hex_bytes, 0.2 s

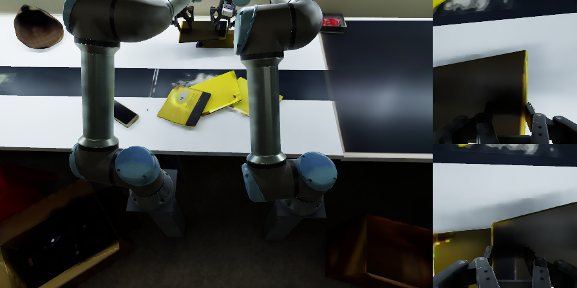R 9 879 1097, -22 98 2, -97 -22 10, 49. L -160 879 1109, 22 98 -1, -98 22 4, 49. Camera 970, -1 87 49, 100 2 0

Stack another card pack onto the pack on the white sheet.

7D579E8108008008007317D07A4834806802808741
